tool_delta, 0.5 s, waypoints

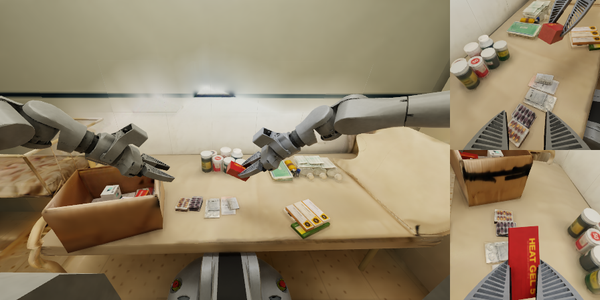R 72 378 556, -61 71 34, 21 -27 94, 35. L -206 343 491, 54 70 47, 50 19 -84, 52. Base. Camera 604, 0 45 89, 100 0 0

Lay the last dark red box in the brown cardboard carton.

R536498498508513475497 L540506543489510518501 B499500500
